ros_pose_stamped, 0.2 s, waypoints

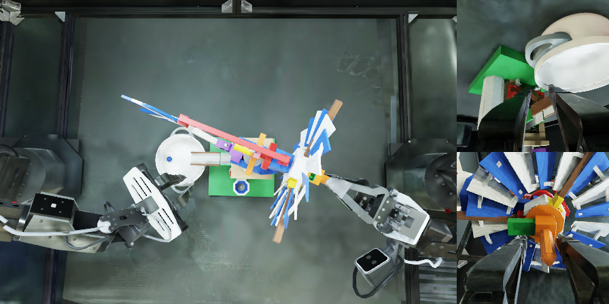R 0 -151 265, 38 92 0, -15 6 99, 29. L -12 100 89, 32 -39 -86, 79 61 2, 18. Camera 2 -4 694, 9 2 -100, 1 -100 -2
right_pose: {position: {x: -0.0004, y: -0.1510, z: 0.2654}, orientation: {x: 0.081, y: 0.702, z: 0.680, w: 0.195}}
right_gripper: {position: 0.0294}
left_pose: {position: {x: -0.0123, y: 0.0995, z: 0.0893}, orientation: {x: 0.428, y: 0.865, z: -0.107, w: 0.238}}
left_gripper: {position: 0.0176}

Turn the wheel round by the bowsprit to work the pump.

right_pose: {position: {x: -0.0034, y: -0.1490, z: 0.2692}, orientation: {x: 0.090, y: 0.699, z: 0.685, w: 0.187}}
right_gripper: {position: 0.0298}
left_pose: {position: {x: -0.0126, y: 0.0994, z: 0.0891}, orientation: {x: 0.426, y: 0.866, z: -0.106, w: 0.239}}
left_gripper: {position: 0.0183}
